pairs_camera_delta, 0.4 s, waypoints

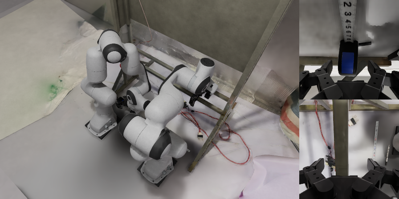R 280 3 1293, 2 55 83, -63 65 -42, 85. L -220 7 1637, -63 -10 77, -64 63 -44, 70. Camera 1383, 0 -58 -82

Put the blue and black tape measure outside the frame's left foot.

L: position x=+3 y=-1 z=+3 rotation rx=-0.5 ry=-0.6 rz=-0.5 grip=-40
